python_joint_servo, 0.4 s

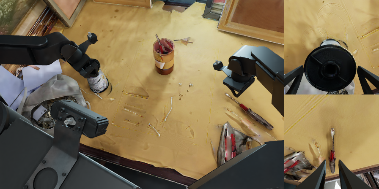R joints -90 33 116 -70 -83 31 76, 613 -262 72, -9 -24 -97, 93 -37 0, 23. L joints 88 -70 -103 130 91 42 -61, 445 288 139, 21 -8 -97, -30 -95 1, 99. Torso joints 20. Base. Camera 169 -177 759, 37 31 -88, 47 -88 -11
right.servo_j([-1.567, 0.582, 2.032, -1.215, -1.456, 0.536, 1.321])
right.gripper.move(0.023)
left.servo_j([1.538, -1.230, -1.805, 2.274, 1.583, 0.736, -1.069])
left.gripper.move(0.099)
torso.move(0.020)
base.move(0.000, 0.000, 0.000)

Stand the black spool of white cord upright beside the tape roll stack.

right.servo_j([-1.566, 0.579, 2.037, -1.212, -1.454, 0.536, 1.321])
right.gripper.move(0.022)
left.servo_j([1.523, -1.213, -1.808, 2.260, 1.575, 0.737, -1.068])
left.gripper.move(0.100)
